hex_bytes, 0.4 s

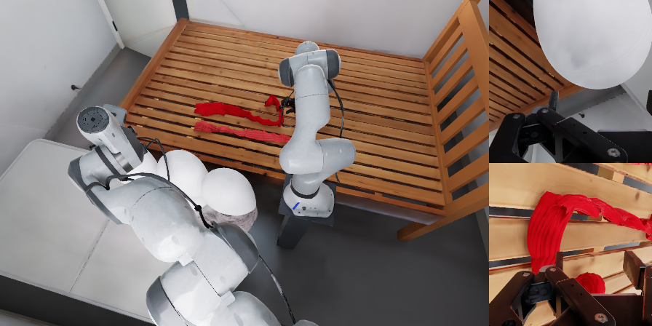R 237 1176 1079, -63 76 16, -77 -64 0, 62. L -455 757 529, -30 87 39, -80 0 -61, 87. Camera 1290, 0 86 51, 100 0 0

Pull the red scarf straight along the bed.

66B93388D98C97C2D04B5800800800800800800017
